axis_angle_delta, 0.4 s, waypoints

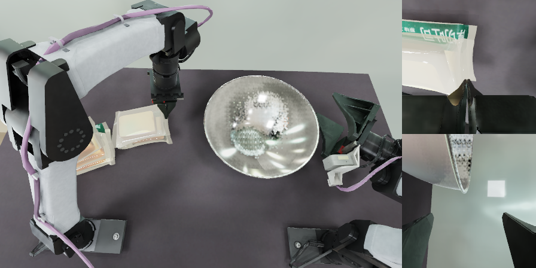R 314 -296 131, 61 79 -6, 4 5 100, 86. L 323 124 75, -7 19 -98, 18 -96 -20, 0. Camera 55 0 561, 39 4 -92, 4 -100 -2

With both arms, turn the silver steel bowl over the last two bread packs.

right position: 0.0 0.0 0.0; gripper: 8.7
left position: 0.1 -0.8 3.8; rotation: -0.17 -0.50 -0.85 16.9; gripper: 4.0
